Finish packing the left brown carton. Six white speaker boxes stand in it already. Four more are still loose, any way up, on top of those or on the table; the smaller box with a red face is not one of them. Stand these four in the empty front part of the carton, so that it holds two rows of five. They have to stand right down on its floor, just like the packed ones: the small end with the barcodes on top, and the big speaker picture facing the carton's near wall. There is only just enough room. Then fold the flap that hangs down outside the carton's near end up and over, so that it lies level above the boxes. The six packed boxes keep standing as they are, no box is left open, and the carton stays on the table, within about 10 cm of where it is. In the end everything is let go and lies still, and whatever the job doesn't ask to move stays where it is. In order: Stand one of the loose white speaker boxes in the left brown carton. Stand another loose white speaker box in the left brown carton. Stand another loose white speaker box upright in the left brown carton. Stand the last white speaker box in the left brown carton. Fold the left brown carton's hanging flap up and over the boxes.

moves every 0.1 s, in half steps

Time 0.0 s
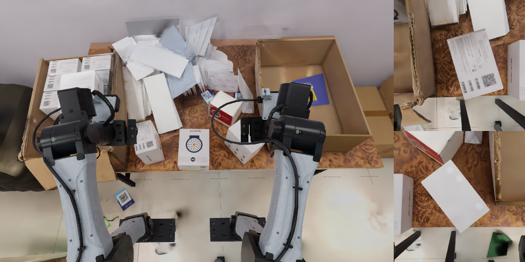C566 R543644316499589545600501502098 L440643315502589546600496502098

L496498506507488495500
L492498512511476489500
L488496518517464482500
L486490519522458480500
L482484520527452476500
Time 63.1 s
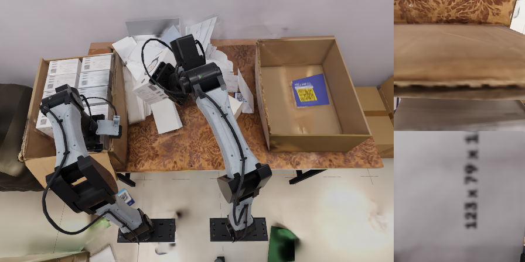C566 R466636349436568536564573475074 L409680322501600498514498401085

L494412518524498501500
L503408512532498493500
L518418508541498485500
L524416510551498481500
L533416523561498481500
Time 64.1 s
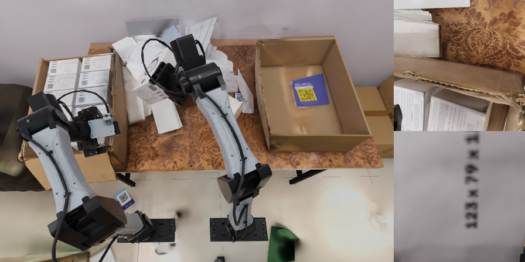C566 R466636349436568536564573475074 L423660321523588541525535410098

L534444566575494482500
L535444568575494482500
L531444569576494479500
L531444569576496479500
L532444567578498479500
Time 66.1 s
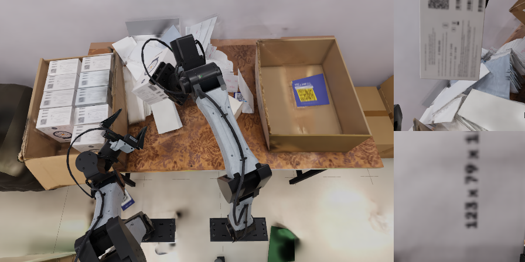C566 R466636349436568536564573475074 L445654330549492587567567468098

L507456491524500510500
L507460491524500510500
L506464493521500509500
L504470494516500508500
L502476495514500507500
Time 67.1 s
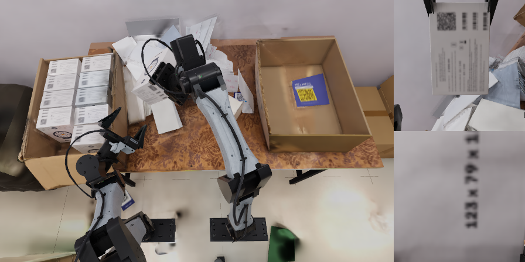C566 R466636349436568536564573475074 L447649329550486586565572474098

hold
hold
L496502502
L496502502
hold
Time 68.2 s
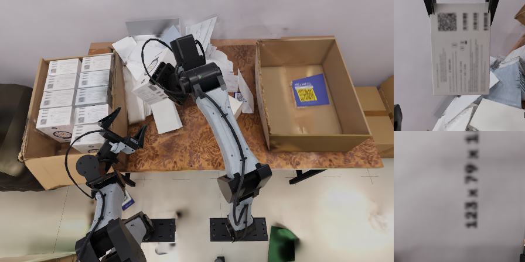C566 R466636349436568536564573475074 L447649329549487586565572474098

L525492555496496500500
L527490565496494500500
L523492573493492499500
L520498570493492499500
L521496561495494498500
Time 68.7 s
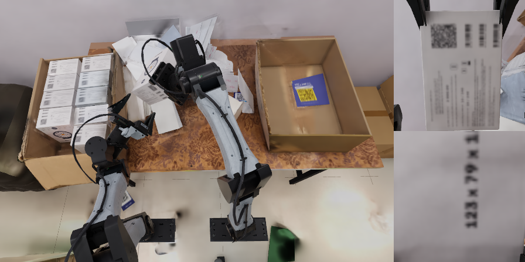C566 R466636349436568536564573475074 L454645340550488586564572473098

L517496551
L514498544500496500500
L514496540
L511496532
L509494527
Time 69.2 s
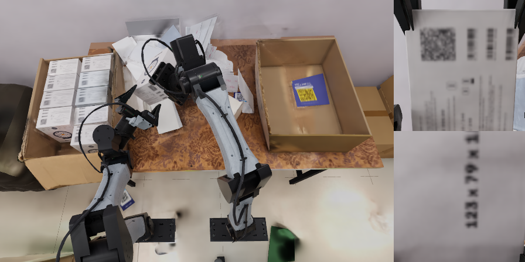C566 R466636349436568536564573475073 L458644346549488587565571473098

L507496523
L509498522
L510502524
L510500524
L509500522
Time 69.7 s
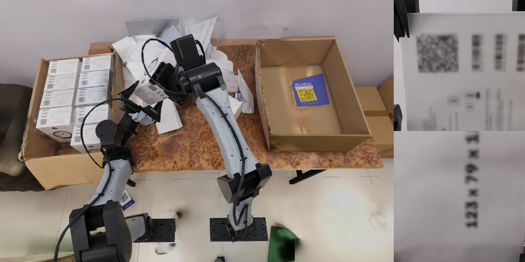C566 R466636349436568536564573475073 L460644350548488587565572474098

L507500517
L505500511
L502502510
L503502507
L503502507
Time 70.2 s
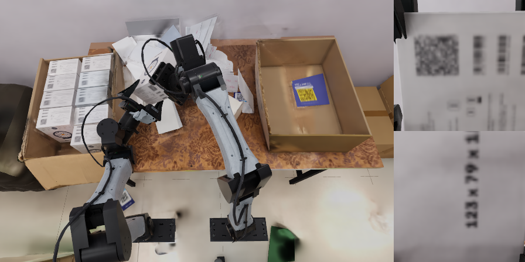C566 R466636349436568536564573475073 L460643350548488587565572474098

L503502507
L503502507
L502500504
hold
L502494499
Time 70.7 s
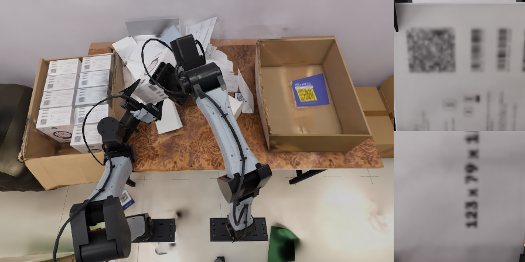C566 R466636349436568536564573475073 L460644352548489587565571473098

L502494499
L502494499
L501496497
hold
L501498497502502499460
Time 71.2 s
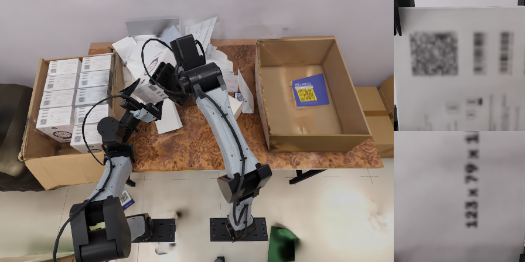C566 R466636349436568536564573475073 L460644352548488587565572474089

L501500497502502499460
L500500500502502499460
L497498499502500499460
L497498499502500499460
L499498498500500500460
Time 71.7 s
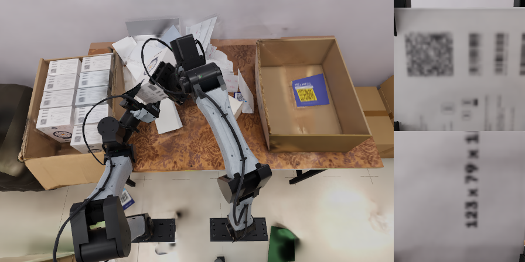C566 R466636349436568536564573476073 L460644352549488587564572474074

hold
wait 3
R502502499497500499526
R502502499497500499526
R501502497497500499522
R500512496 L499490498
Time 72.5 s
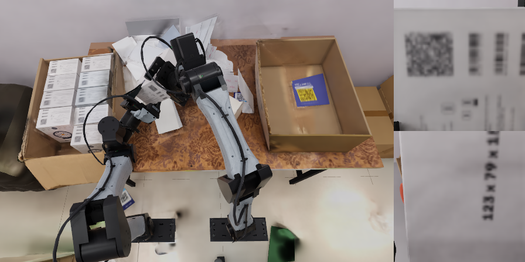C566 R466634349435567537563574477098 L461645352549490587565571471074

R502516495495500498500 L499488498507500501490
R503516497495500498500 L499488498507500501490
R519498488495500498500 L501488497507500501490
R534478477 L501488497506500500490
R547458463499496498500 L499488498
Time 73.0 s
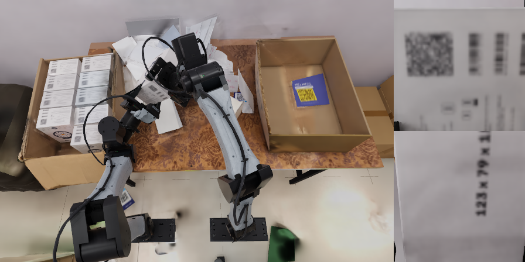C566 R468633348436567536564573476098 L461645352549490586565571471074

R556444453506494498500 L499488498
R538456445512486497500 L480486489498492490490
R519474440516480498500 L459486478490484480490
R498498447521474498460 L436486466483476468490
R488514462523472499460 L421478461480470463490
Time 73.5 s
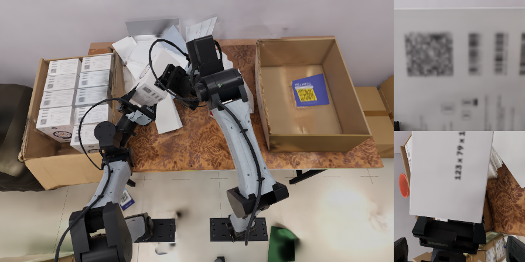C566 R474627338434565537566574488068 L456644348543489589572564473074

R479518476528472499460 L417478463479468459490
R470516480531472502460 L420490468473468455490
R464514480534470503460 L421504472469468452490
R464514480534470503471 L421512472469468450490
R463516483536472504487 L420516475470468449490
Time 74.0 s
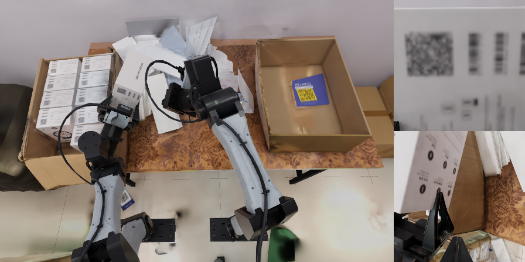C566 R470634333428561534567574510000 L441639342523491597589542483074

R461522484535472505500 L420516475470468449490
R461526484535472505500 L422512474472468449490
R458526487537472506500 L424506473475468450490
R457528485537472506500 L426492472480468452490
R457530485537472506500 L428478471484468455490
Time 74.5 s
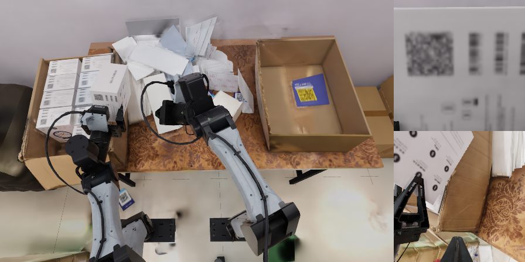C566 R464643328423555531563570533000 L426643337502504600599511498074

R455528486537472506500 L429470469486468456490
R455530486536472509500 L432468465486468456490
R454532482536472509500 L433470465486468456490
R454532482536472509500 L437474463485468454490
R453530480539472510500 L439474462485468454490
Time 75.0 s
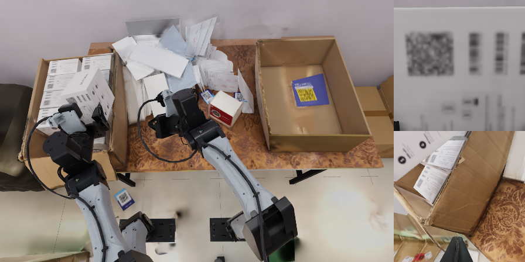C566 R457654324417549527555564554000 L412639332483516597597485520074

R455530480539472510500 L441476462485468454490
R456534477537474511500 L443478461485468454490
R456536477537474511500 L443484461485468452490
R454538478537474511500 L445490460484468450490
R454542478537474511500 L446492459484468450490
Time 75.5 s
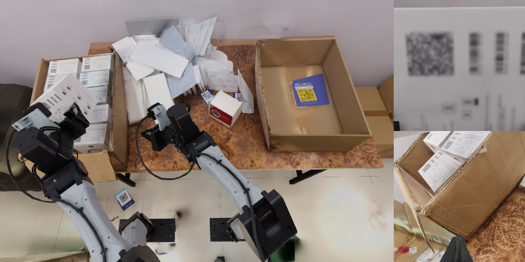C566 R450663319411540522542553574000 L399634326468529590583463541074

R454548478534474510500 L450492458484468450490
R457554474532474510500 L451490455485468452490
R458554472532476510500 L454490452485468452490
R459552469534476510500 L458492450485468452490
R459550469535476511500 L462494449484468450490
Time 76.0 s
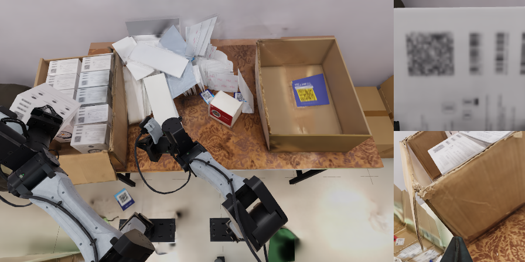C566 R443674313407534514528539588000 L386630319460545580560447560074

R461548469535476511500 L466498449486468450490
R465550467535478511500 L468502448486468450490
R468550464535478511500 L471506445485468448490
R469550463534478514500 L474510443485466448490
R472548464534478514500 L477512445485468448490
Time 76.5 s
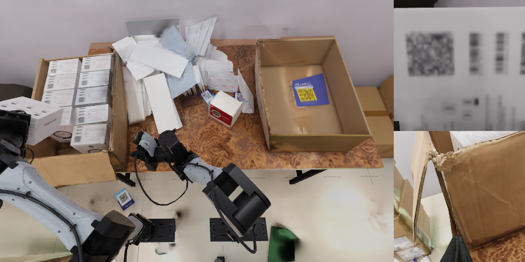C566 R437685307404527507513522597000 L375626312457560567530439573074

R480532473526484511500 L497516456487478458490
R483526475524486512500 L502520458488480460490
R486524476522488511500 L507522458490482461490
R487536473519488509500 L503518460491480463490
R492536475512490504500 L505516465492486471490
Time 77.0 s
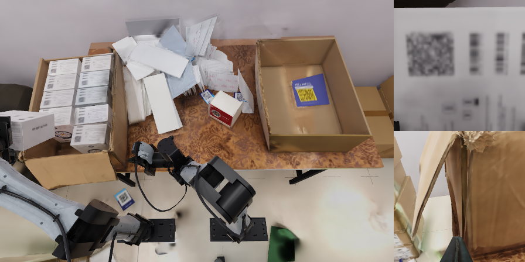C566 R433690303402521503505508600000 L369627306459570559508439579074

R493528479512492504500 L512518471492488471490
R494522481510492504500 L515518474493490473490
R496528480508492503500 L513516473494490474490
R498536479505492502500 L513518473494490474490
R498536479504492500500 L513518473494490474490
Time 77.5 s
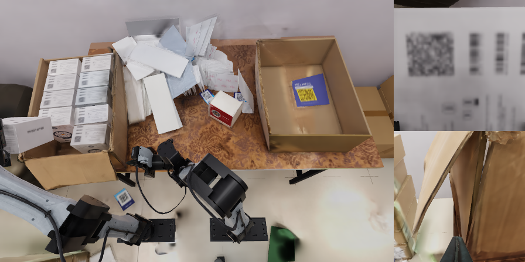C566 R432692301401517501501501600000 L366628303462574555497440580074

R498534479506494500500 L513518475494490474490
R499528481504494500500 L517516478493494479490
R501526482 L520516481494496481490
R504524488 L524514484495498483490
R504522488 L524512486496500484490
